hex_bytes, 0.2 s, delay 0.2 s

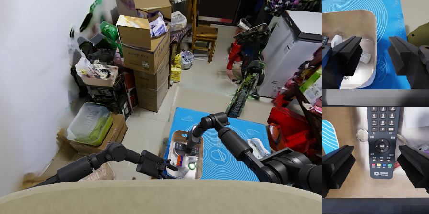R 160 884 432, -10 98 18, -22 16 -96, 58. L 63 809 235, 76 64 -11, -22 10 -97, 36. Base. Camera 969, 0 77 64, 100 0 0

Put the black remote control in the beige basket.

8008008008008008003C7800800800800800800808800800800
